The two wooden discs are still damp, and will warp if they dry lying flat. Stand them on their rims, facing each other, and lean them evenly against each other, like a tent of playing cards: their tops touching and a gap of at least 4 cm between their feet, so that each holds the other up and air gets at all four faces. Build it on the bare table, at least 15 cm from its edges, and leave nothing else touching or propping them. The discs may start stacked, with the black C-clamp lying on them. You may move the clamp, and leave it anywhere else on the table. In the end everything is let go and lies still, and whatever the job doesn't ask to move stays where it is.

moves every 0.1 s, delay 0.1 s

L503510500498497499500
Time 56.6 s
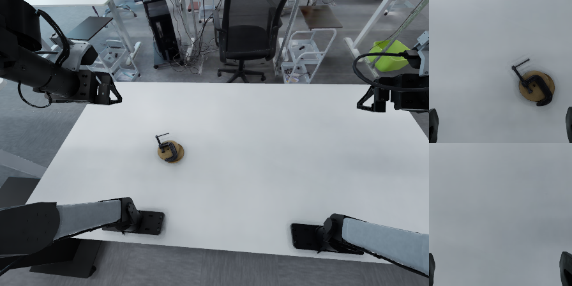C560 R597579319503588548600502491098 L421577331504588548600500491098

L507521501496495498500
L511532501494491498500
L511535501494488497500
L510533499495486498500
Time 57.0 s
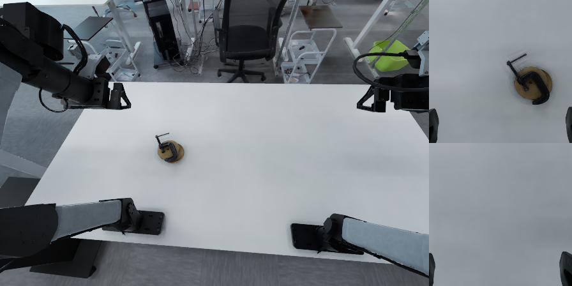C560 R597579319503588548600502491098 L424586332505591541600498493098

L509532499495485498500
L510533499495484497500
L509532500495485497500
L510534500494484497500
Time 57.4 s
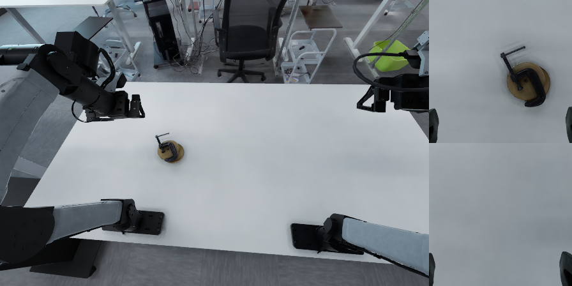C560 R597579319503588548600502491098 L429600332503594533600495507098

L511537502494485497500
L511538502493485498500
L511540501492485498500
L512539502492485498500
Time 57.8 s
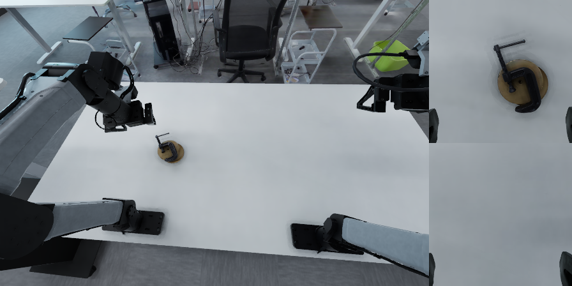C560 R597579319503588548600502491098 L433611332502596527598493518098

L512538502493485498500
L513536502493485498500
L513531501494486498500
L512527502494488498500
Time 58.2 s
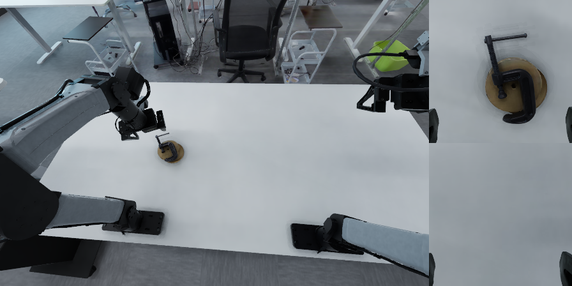C560 R597579319503588548600502491098 L438625333502598518595493532098

L510522501495490498500
L509518501496491499500
L509515501497493499500
L508512501498494499500
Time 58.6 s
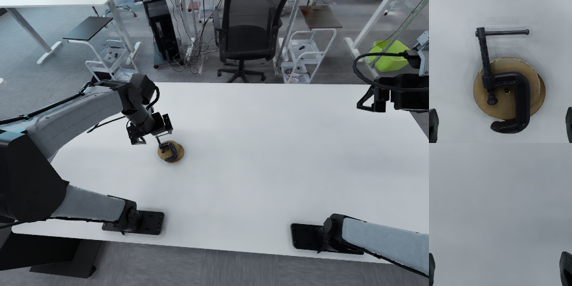C560 R597579319503588548600502491098 L441630333501599513592494539098

L507511501498495499500
L506510500498495499500
L507510500498496498500
L507510500498496498500
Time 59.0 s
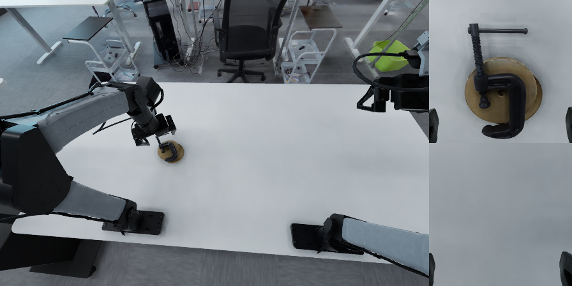C560 R597579319503588548600502491098 L443633333501599511590494543098

L507509500498497498500
L505507500499498499500
L504505499
L503503499
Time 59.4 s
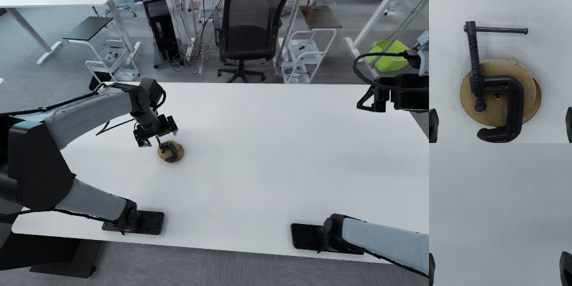C560 R597579319503588548600502491098 L443635334501599511589494545098

L503503499
L503502500
L503502500
L503502500
L502502499
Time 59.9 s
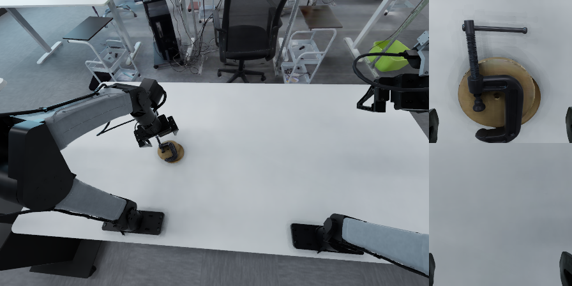C560 R597579319503588548600502491098 L444635334501599511589494545098

L501502500
hold
hold
hold
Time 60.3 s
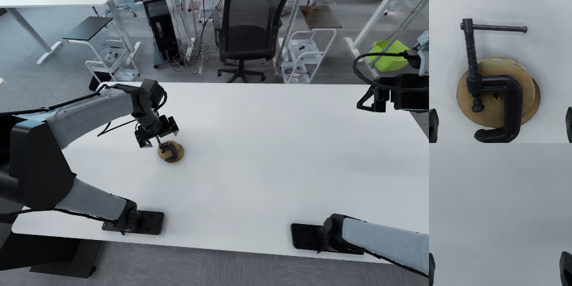C560 R597579319503588548600502491098 L444636334501599510589494546098

hold
L500503500499500500500
L499505500498499500500
L499506500
L499506500498499501500
L499507499497499501500
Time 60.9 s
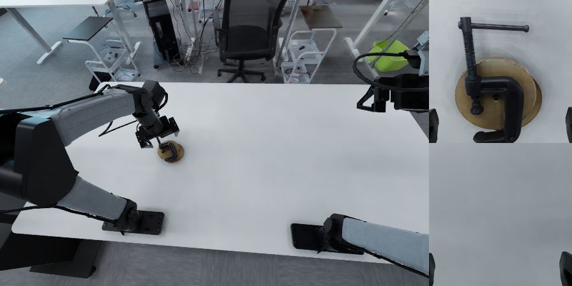C560 R597579319503588548600502491098 L444637334501600508589495546098

L498506499
L498506500498499501500
L498506500498499501500
L498505500
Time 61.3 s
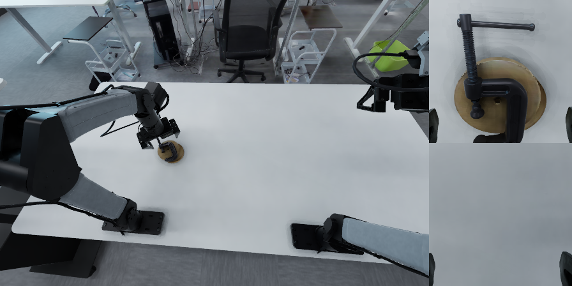C560 R597579319503588548600502491098 L444640333500600505588497547098

L498506500498499501500
L498507501498499501500
L498506501
L498506500498499501500
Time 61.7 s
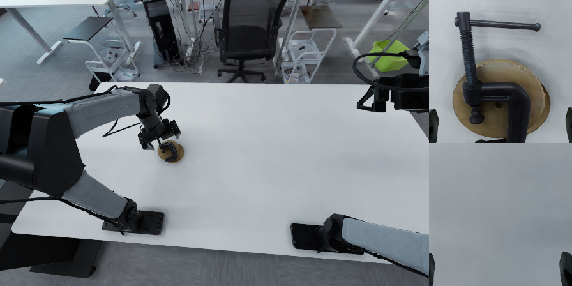C560 R597579319503588548600502491098 L444642333500600503588499547098

L499506501
L499506501498499501500
L498507500
L498507500498500501500
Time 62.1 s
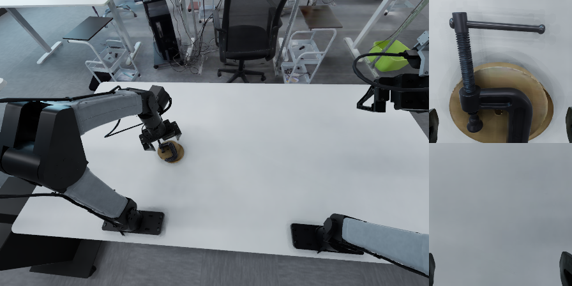C560 R597579319503588548600502491098 L444644333499600501588501548098

L499505500
L499506500498500501500
L499507500
L499507500498500501500
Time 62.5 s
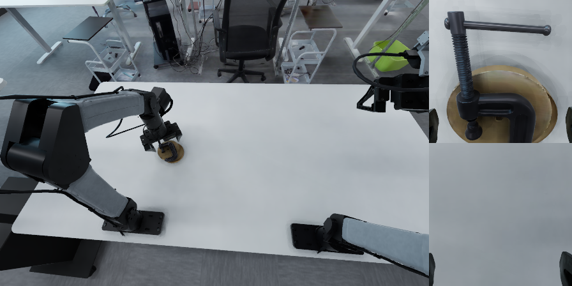C560 R597579319503588548600502491098 L444646333498600499588502548098

L499503500
hold
hold
hold
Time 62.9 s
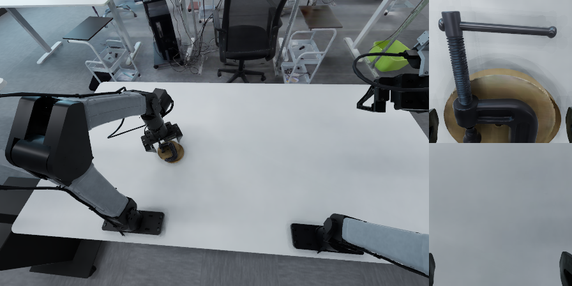C560 R597579319503588548600502491098 L444647333498600498588502547098

L499500500500500500460
L499500500500500500460
L499500500500500500465
L499500500500500500482
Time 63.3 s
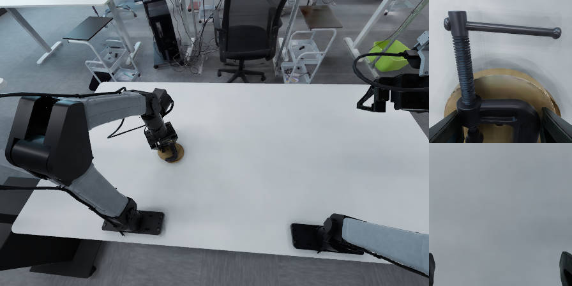C560 R597579319503588548600502491098 L444647333498600498588502547059

L499500500500500500483
L499500500500500500483
L499500500500500500483
hold
L500499500
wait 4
L500488500
L500478500
L491463512501497500490
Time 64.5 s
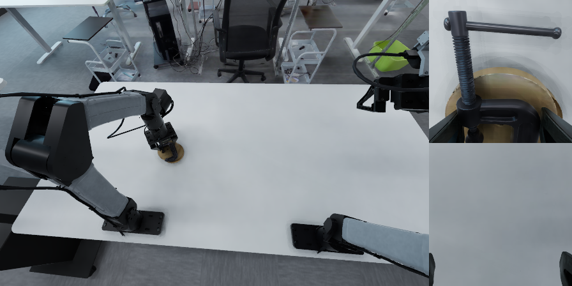C560 R597579319503588548600502491098 L444647332498600495588504547059

L483451530506493499490
L474460541508490499490
L469478540507489499490
L468492534504490500490
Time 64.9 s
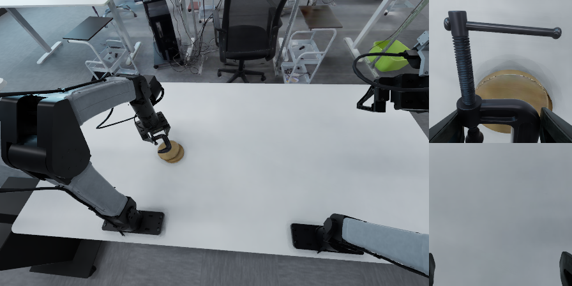C560 R597579319503588548600502491098 L436636340498600497582503557059

L467498531501490500490
L467497532502490500490
L467496534503490500490
L467497533503489500490
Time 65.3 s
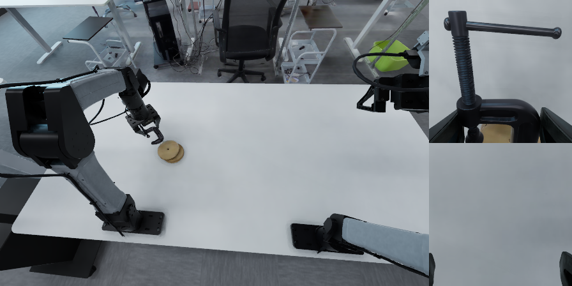C560 R597579319503588548600502491098 L427638347499600496575504566059

L466499533503489501490
L467500532503489501490
L474509526502491501490
L481515519502493501490
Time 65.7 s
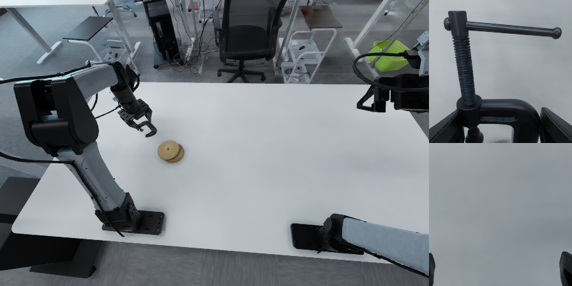C560 R597579319503588548600502491098 L416640356499600496567504574059

L486518514502495501490
L488515514503496501490
L489511511502496501490
L492510507502497501490
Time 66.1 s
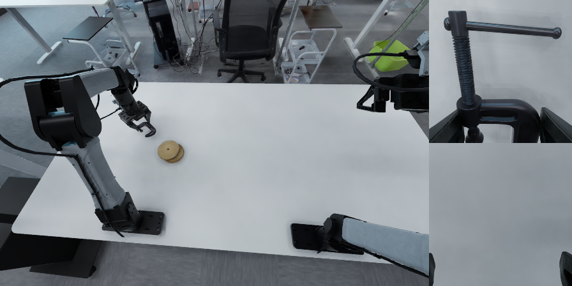C560 R597579319503588548600502491098 L413647359499600495565504576059

L494509506502497501490
L495508504
L496510500
L496511499
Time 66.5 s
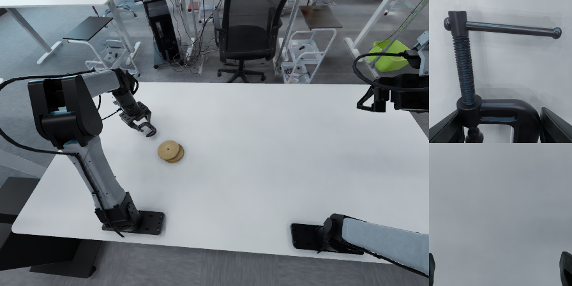C560 R597579319503588548600502491098 L412650361499600497564503577059

L496511499
L496510500
L496507500
L496504499
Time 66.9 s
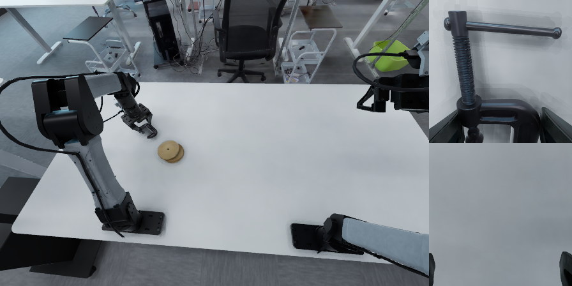C560 R597579319503588548600502491098 L412652361499600497564503577059

L496502500
L495502500
L496502500
L496502500
L496501500
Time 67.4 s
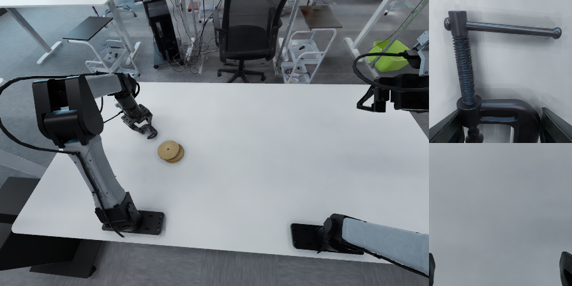C560 R597579319503588548600502491098 L412653360499600497563503578059

L497501500
L498501500
hold
hold
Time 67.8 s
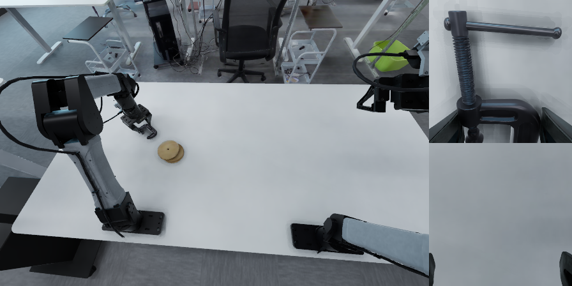C560 R597579319503588548600502491098 L411653361499600497562503578059

hold
L499500500500501500540
L499500500500501500540
L499500500500501500525
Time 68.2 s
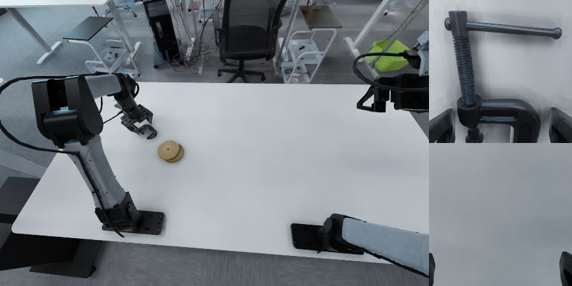C560 R597579319503588548600502491098 L411653360499600497562503578097

hold
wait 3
L500500500
L500489500
L500478500
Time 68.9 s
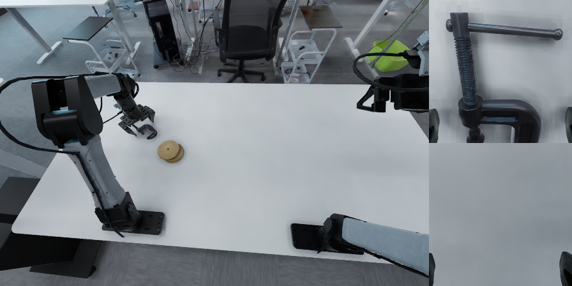C560 R597579319503588548600502491098 L411653360499600497562503578097

L504458499
L507440501504501501500
L513442499507508501500
L517449496510516500500
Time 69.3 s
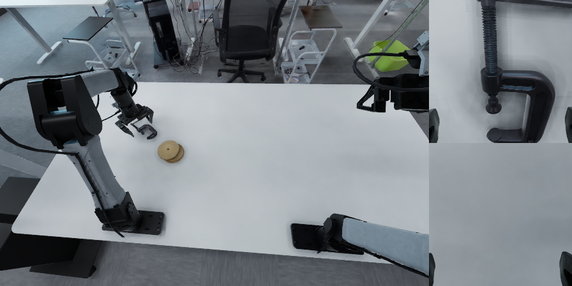C560 R597579319503588548600502491098 L412646356500599490563508577097

L525463487508522499500
L531477474503525499500
L534485468501526498500
L534487467502527498500
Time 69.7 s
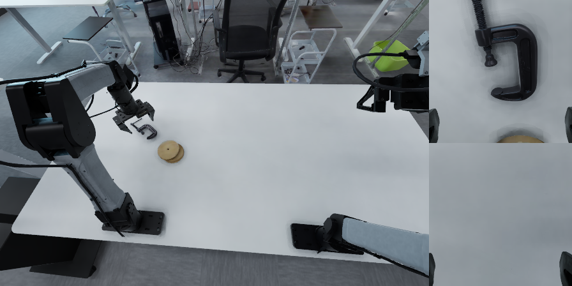C560 R597579319503588548600502491098 L418637351499600494577504564097

L533486469503527498500
L534485471504527497500
L534487471504526497500
L534490470503526497500
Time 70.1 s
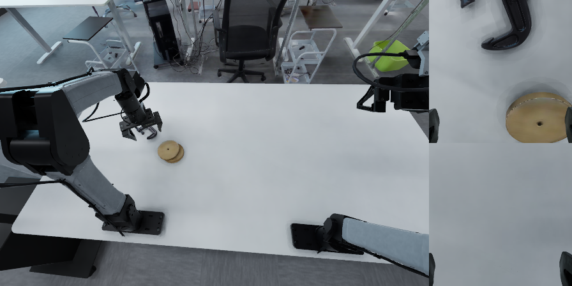C560 R597579319503588548600502491098 L428636339498600493591504540097

L532496471503526496500
L529500475503524496500
L522499482502518496500
L519501486502516496500
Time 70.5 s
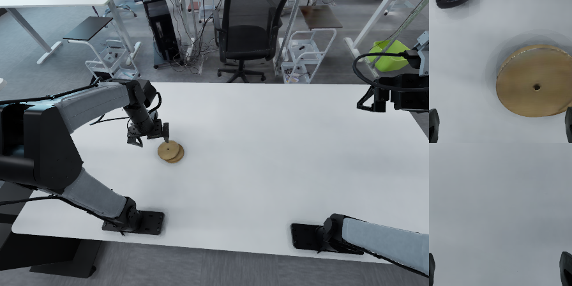C560 R597579319503588548600502491098 L436637330497600493599504516097

L517502489503514496500
L516503488502513496500
L515501490502512496500
L514499493502510496500
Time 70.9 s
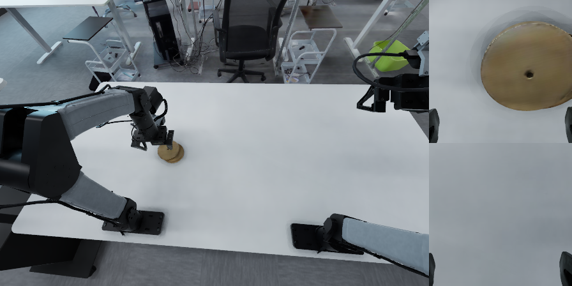C560 R597579319503588548600502491098 L440641326497600493600503501097

L513498494502508496500
L512499495503507496500
L512499495503507496500
L512499494502507496500
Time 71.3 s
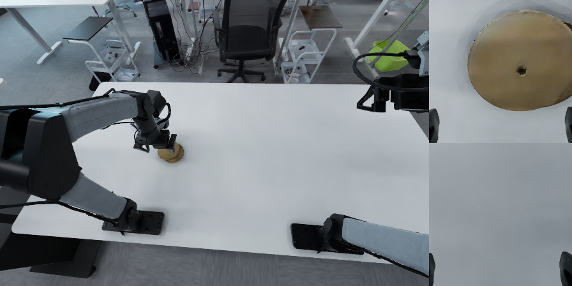C560 R597579319503588548600502491098 L441643324497600493600503495097

L511498495502506496500
L510496497502504496500
L509494498502503496500
L509494499503502496500
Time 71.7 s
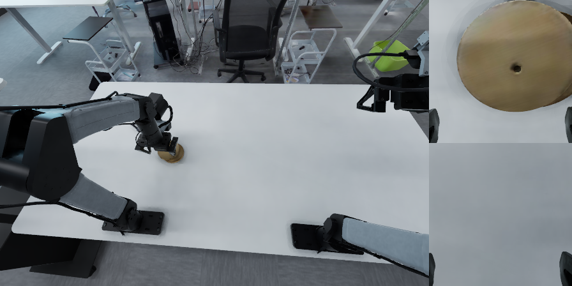C560 R597579319503588548600502491098 L442644323497600493600503491097

L509494499503502496500
L508493499502502496500
L507494500502501497500
L505497499
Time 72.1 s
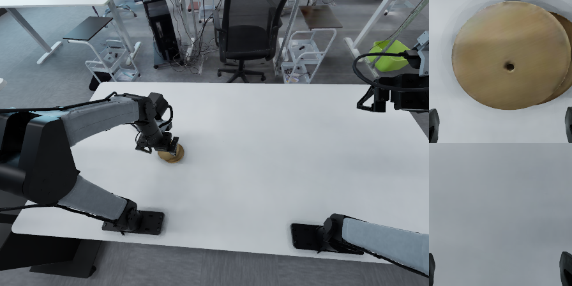C560 R597579319503588548600502491098 L444643323499600495599501489097

L503498499
hold
hold
hold
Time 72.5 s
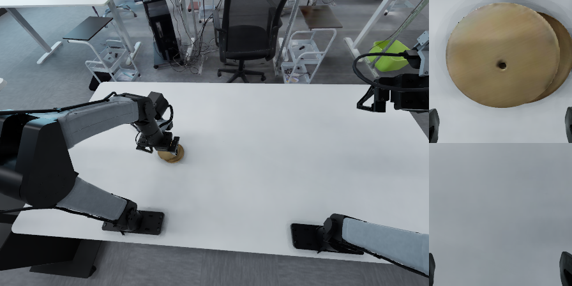C560 R597579319503588548600502491098 L444642323500600496599500488097

hold
L500503500499500500500
L500506500498500500500
L500508500
L500511500497500500500
L500513500495500500500
L500514499495500501500
L500514499495500501500
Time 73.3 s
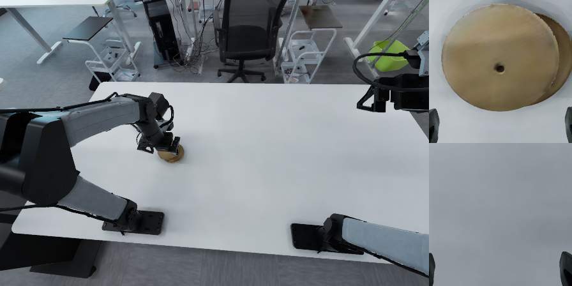C560 R597579319503588548600502491098 L445644323500600494599499489097

L500513500496500501500
L500513500496500501500
L500514501496500501500
L499514501496500501500
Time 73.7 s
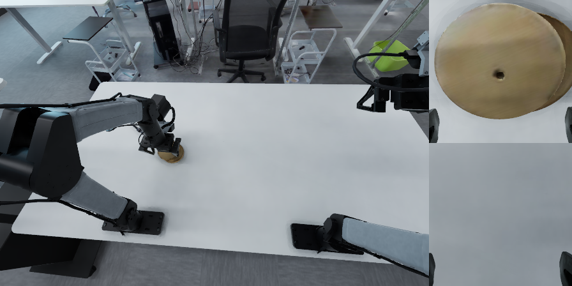C560 R597579319503588548600502491098 L445646323500600492599499489097

L499513501496500501500
L499511503498500501500
L500510505
L500509507501500501500
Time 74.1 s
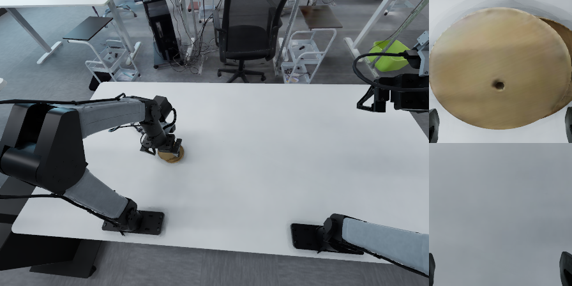C560 R597579319503588548600502491098 L445648324500600491599499489097

L500508508501500501500
L499506507501500501500
L498506506501500501500
L498506508502500502500
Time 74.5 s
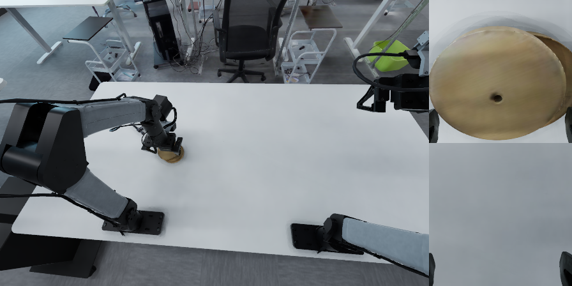C560 R597579319503588548600502491098 L446649326501600495599499489097

L498506507
L497506507501499502500
L498506509502499502500
L498506509502500502500
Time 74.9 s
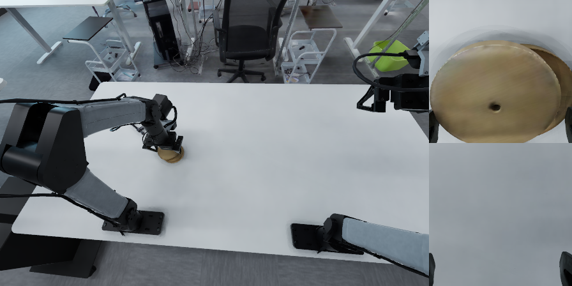C560 R597579319503588548600502491098 L446649328502600498599498488097

L497506506
L496506503
L496506502
L496506502
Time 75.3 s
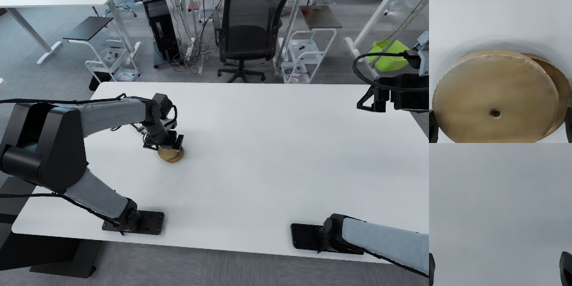C560 R597579319503588548600502491098 L447649330502600500599498488097

L496505502
L497503502
L498501502
L499500502
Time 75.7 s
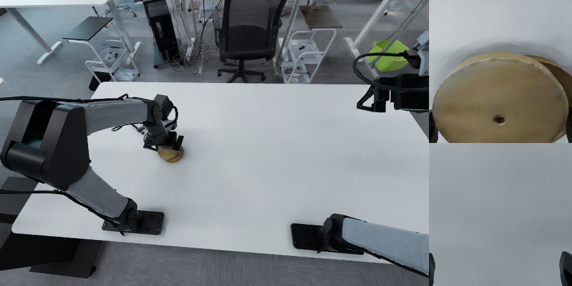C560 R597579319503588548600502491098 L446651330500600499599500488097

hold
hold
hold
hold
L501499501500500499476
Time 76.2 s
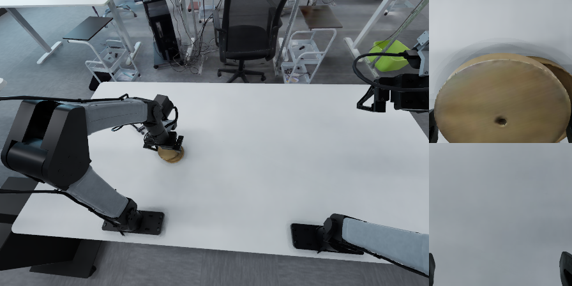C560 R597579319503588548600502491098 L446651330500600499599500488097

L501499501500500499476
L501499501500500499484
L502499501500500499484
L502499501500500499484
L501499501
L501499501
L502488501
L502477501
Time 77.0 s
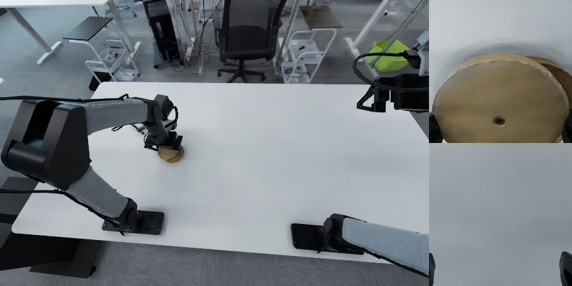C560 R597579319503588548600502491098 L446650330500600499599500488090

L513463499501503500490
L524453497503506499490
L536461497505510499490
L541474497505511498490
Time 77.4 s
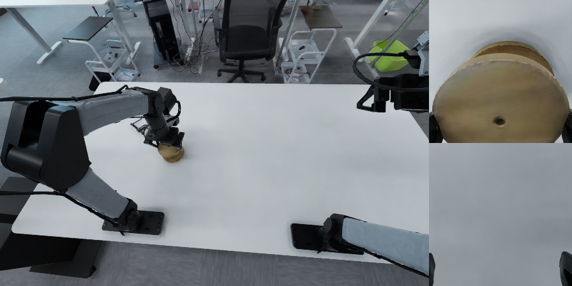C560 R597579319503588548600502491098 L452640329499600498598500481090

L540486493503511499490
L539493490501510500490
L539498490500510500490
L539501489499510501490
